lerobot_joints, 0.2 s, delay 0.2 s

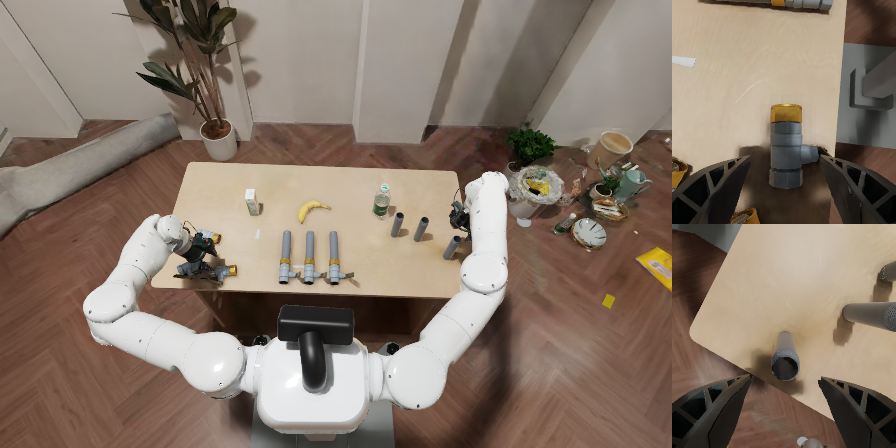R joints 6 -48 -21 -34 11 -42 81, 533 -449 187, 0 0 -100, 84 55 1, 53. L joints 1 -17 22 -73 -30 -2 -66, 408 402 88, 6 -37 -93, -99 -17 0, 55. Camera -153 -35 1273, 54 1 -84, 6 -100 2
{"right_j1.pos": 5.7, "right_j2.pos": -47.7, "right_j3.pos": -21.1, "right_j4.pos": -34.5, "right_j5.pos": 11.2, "right_j6.pos": -42.5, "right_j7.pos": 80.9, "right_grip.pos": 67, "left_j1.pos": 1.4, "left_j2.pos": -16.9, "left_j3.pos": 21.8, "left_j4.pos": -72.8, "left_j5.pos": -30.4, "left_j6.pos": -1.7, "left_j7.pos": -65.8, "left_grip.pos": 69}

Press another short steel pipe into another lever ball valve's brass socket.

{"right_j1.pos": 1.6, "right_j2.pos": -48.8, "right_j3.pos": -21.9, "right_j4.pos": -32.5, "right_j5.pos": 9.2, "right_j6.pos": -43.0, "right_j7.pos": 75.5, "right_grip.pos": 66, "left_j1.pos": 5.5, "left_j2.pos": -20.0, "left_j3.pos": 23.1, "left_j4.pos": -71.8, "left_j5.pos": -31.8, "left_j6.pos": -2.1, "left_j7.pos": -60.4, "left_grip.pos": 70}
